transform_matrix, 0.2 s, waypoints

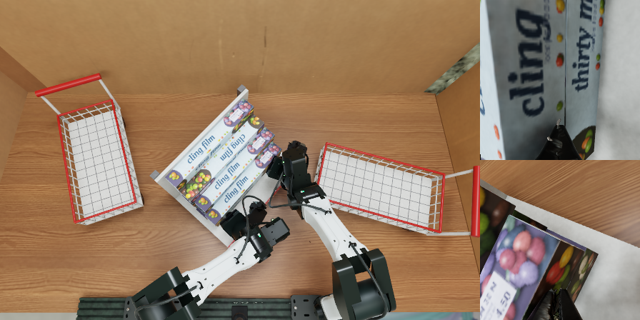R 445 -119 99, 65 21 -73, -19 -88 -43, 0. L 271 35 86, 57 40 -72, -49 -53 -69, 0. Camera 151 2 988, 32 0 -95, -1 -100 0
right matrix: 0.731 -0.192 0.655 0.445 -0.423 -0.881 0.213 -0.119 0.536 -0.433 -0.725 0.099; gripper: 0.000
left matrix: 0.657 -0.495 0.569 0.271 -0.747 -0.534 0.397 0.035 0.107 -0.686 -0.720 0.086; gripper: 0.000

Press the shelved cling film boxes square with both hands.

right matrix: 0.728 -0.184 0.661 0.451 -0.421 -0.880 0.219 -0.104 0.541 -0.438 -0.718 0.105
left matrix: 0.649 -0.481 0.590 0.279 -0.751 -0.528 0.396 0.049 0.121 -0.700 -0.704 0.103
